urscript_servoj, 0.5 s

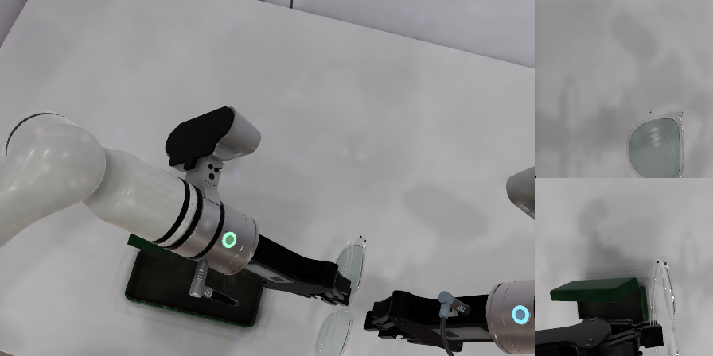R joints 35 72 -136 -105 -89 -47 227, 250 -59 156, 0 60 -80, -8 -80 -60, 12. L joints -24 -108 109 85 106 69 -205, 276 -14 132, 0 -72 -70, -6 -69 72, 7. Camera 100 21 785, 40 8 -91, 20 -98 0
servoj([0.6070, 1.2612, -2.3717, -1.8341, -1.5519, -0.8245, 3.9686]) # right
rq_move(204) # right
servoj([-0.4247, -1.8889, 1.9019, 1.4903, 1.8456, 1.1998, -3.5754]) # left
rq_move(226) # left

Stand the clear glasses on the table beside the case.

rq_move(206) # right
servoj([-0.4268, -1.9039, 1.8812, 1.4602, 1.8141, 1.1981, -3.5854]) # left
rq_move(255) # left
